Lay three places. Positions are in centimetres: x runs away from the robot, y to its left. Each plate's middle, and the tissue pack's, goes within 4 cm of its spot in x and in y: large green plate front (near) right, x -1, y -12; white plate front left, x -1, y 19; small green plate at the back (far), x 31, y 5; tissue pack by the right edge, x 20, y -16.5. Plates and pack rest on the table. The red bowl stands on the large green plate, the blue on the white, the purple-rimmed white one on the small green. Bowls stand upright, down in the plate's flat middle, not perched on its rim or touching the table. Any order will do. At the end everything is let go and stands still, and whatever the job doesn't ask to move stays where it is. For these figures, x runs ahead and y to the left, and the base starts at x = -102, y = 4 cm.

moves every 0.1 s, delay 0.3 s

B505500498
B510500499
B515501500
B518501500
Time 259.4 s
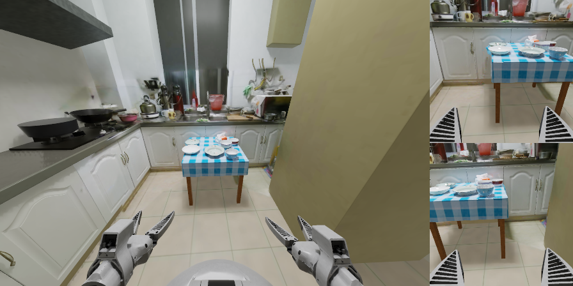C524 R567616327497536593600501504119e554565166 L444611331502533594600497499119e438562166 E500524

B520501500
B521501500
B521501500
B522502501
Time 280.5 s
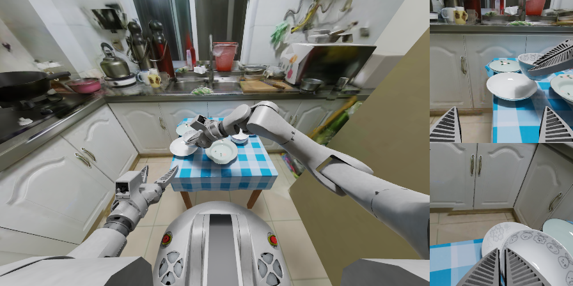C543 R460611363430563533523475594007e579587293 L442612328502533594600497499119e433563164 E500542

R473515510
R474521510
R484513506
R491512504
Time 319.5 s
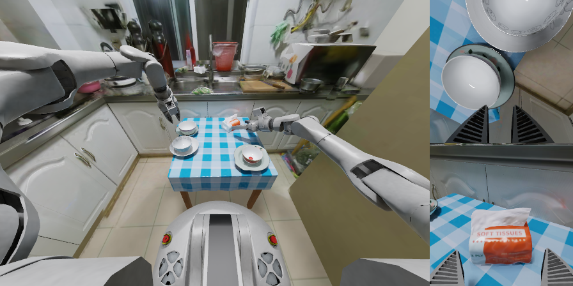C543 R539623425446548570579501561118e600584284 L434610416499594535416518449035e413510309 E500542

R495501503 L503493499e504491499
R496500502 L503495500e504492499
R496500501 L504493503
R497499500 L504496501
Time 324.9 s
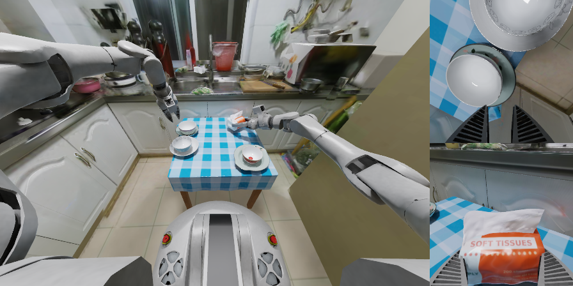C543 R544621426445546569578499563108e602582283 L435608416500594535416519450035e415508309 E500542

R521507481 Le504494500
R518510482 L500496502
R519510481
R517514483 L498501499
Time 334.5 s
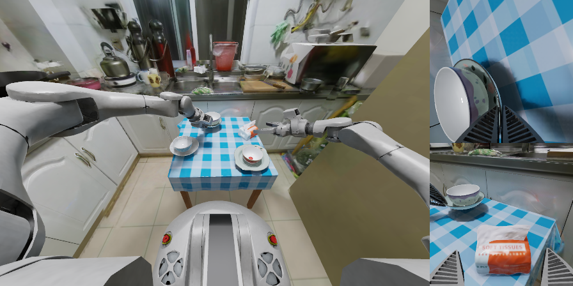C544 R568612401444547569578499563119e619578259 L488626424526574562474567431004e415527312 E500542

L523515504500495501496
R492500497500500499500 L512513503500496501497
R484500493501499498500 L507510501
R475500489502496496495 L502505501501499500520
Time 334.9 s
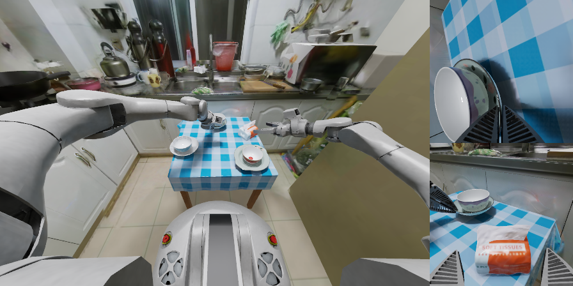C544 R568612401444547569578499563119e619578258 L497632426519575564480567428004e426532317 E500542

R470501486503495495495e498506494 L500502501501499500520
R473502486503496495500e497507494 L499501501500500500515
R471503485504495494490 L499504498
R469503485505493492495 L499503498
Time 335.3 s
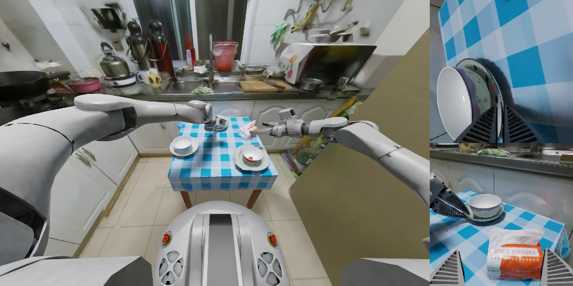C544 R557612397444548567574492567114e619578257 L499633427518574565482567428021e430534318 E500542

R467503484505492492494 L500503498
R467501484506492492490 L500500496
R467499485506492491495 L499497494
R471499487506492492493 L498495495
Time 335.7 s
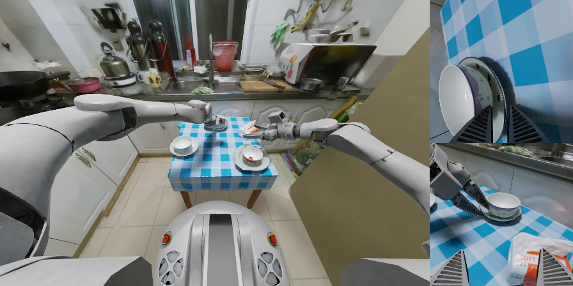C544 R546613391443550565567482572105e619579256 L499633427518574565482567428023e429534318 E500542

R473498488506492492495 L495489492
R470499486507491491490e496504505 L494484488
R475498490506493493490e495505505 L494485490
R472501487505493493490 L494479490
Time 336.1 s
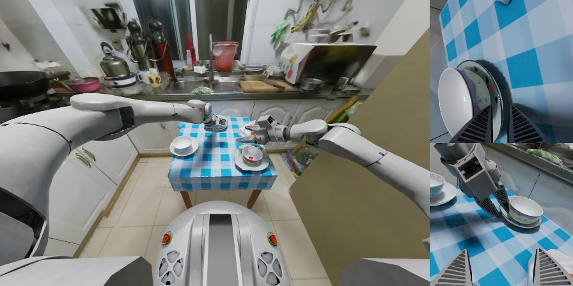C544 R534614385441552562555469578092e619579257 L499631424519574564481567428023e427533317 E500542

R469501485506491490490 L494471487
R476497490505493493490 L495474491e487491495
R476496491506492493490 L495479497e492495496
R470502486507490490490 L496484499
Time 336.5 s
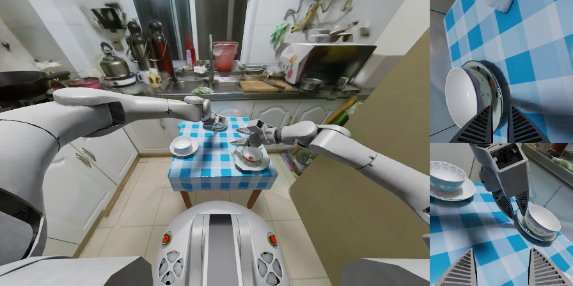C544 R522616380441555560540455580075e618580259 L498624418519575564481567428023e423529316 E500542

R477498490505493493491 L497487501
R477495492506493493490 L498492502
R471501488507490490490 L497497501
R477497491505493494492 L498498501
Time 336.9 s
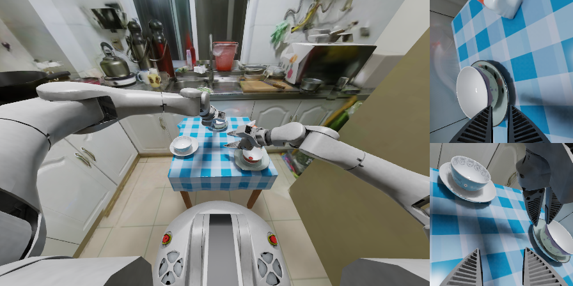C544 R513616376441557558526446580059e616581263 L497617417519575564482567428023e420526315 E500542

R478495493506493494490 L498498501
R471503487507490490490 L498498501
R479498492505493494493 L498498501
R479495495505493494490 L498498501
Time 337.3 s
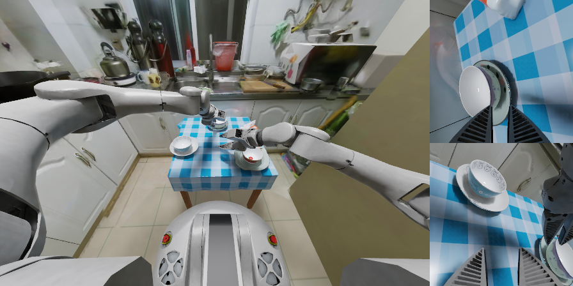C544 R504618372442560556510437577042e613581268 L497617417519575564482567428023e420526314 E500542

R472502489507490489490 L499498501
R466499488509489488500
R466498490509489489500
R466500491509488489500
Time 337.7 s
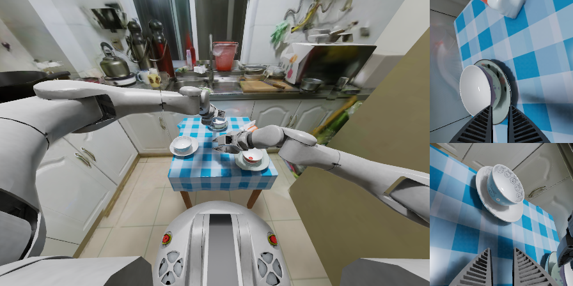C544 R492620366444564553488431571027e608582276 L497616417518574564482567428023e420526314 E500542

R470500493508489490500
R480499497505493493500e484500514
R484501499504494494500e486501511
R484507496504494494500
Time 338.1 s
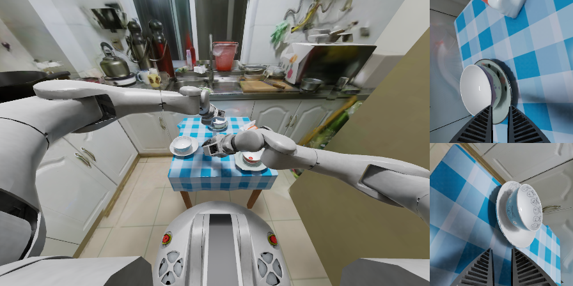C544 R481622362446567552468427561026e602581284 L497616418518574564482567428023e420526314 E500542

R485506496504494495500
R488504498503495496500
R492503499502497496500
R494504499502497497500
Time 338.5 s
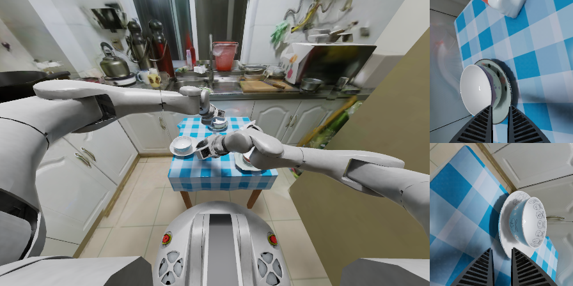C544 R475623362448568551458427554026e597581289 L497616418518574564482567428023e420526314 E500542

R495504501501498498500
R496505501501498498500
R495505501502498498500
R496506500501498498500
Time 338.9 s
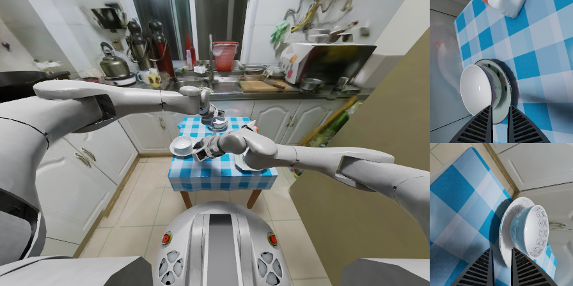C544 R473624362448569551454427551026e594581291 L497616418518574564482567428023e420526314 E500542

R496505500501498498500
R497504500
R499502499
R500502499
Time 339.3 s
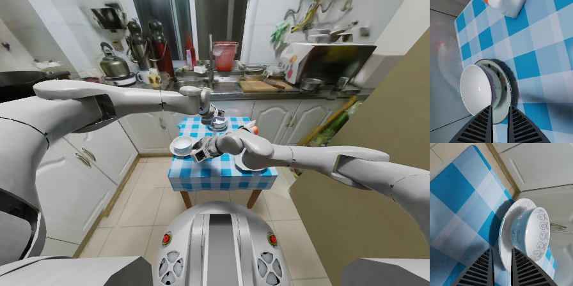C544 R471625362449569551451427549026e593581292 L497616418518574564482567428023e420526314 E500542

R500502499
R500502499
R500502499
hold
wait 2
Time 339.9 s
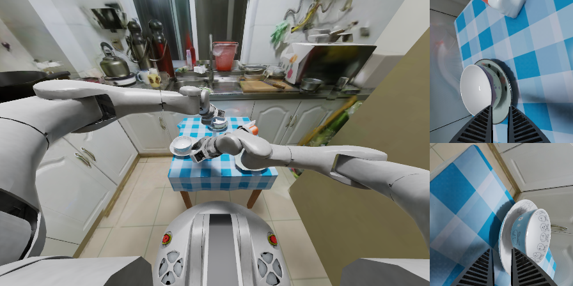C544 R471626362449569551451428548026e592581292 L497616418518574564482567428023e420526314 E500542

hold
R496507504
R492513509
R488515511
R487516509
R490511504
R493507501
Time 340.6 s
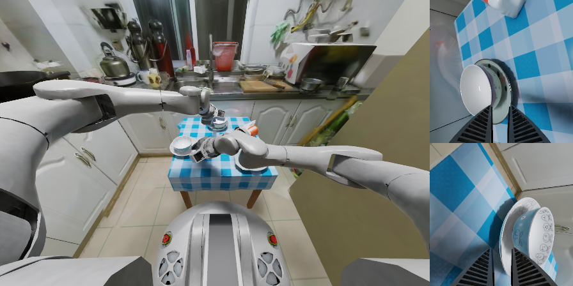C544 R468630367450569552450428548026e590582293 L497616418518574564482567428023e420526314 E500542

R494507502
R496505500499499500473
R498502498499499500473
R499500499500500500494
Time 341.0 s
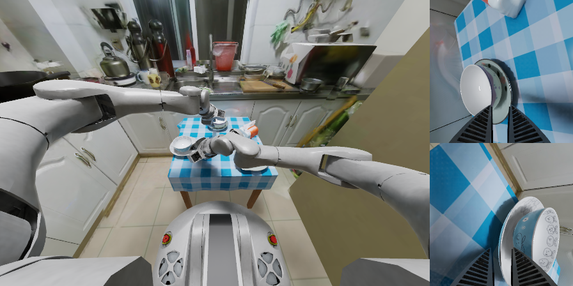C544 R466633368449569552450428548026e587583293 L497616418518574564482567428023e420526314 E500542

hold
hold
hold
R499495501
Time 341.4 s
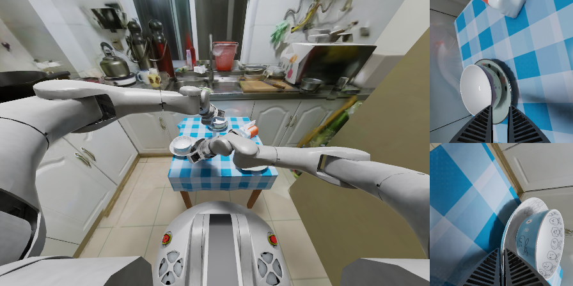C544 R465634368449570551449428548004e587583294 L497616418518574564482567428023e420526314 E500542

R500490501
R499483500
R499477501
R499482504
R499490504
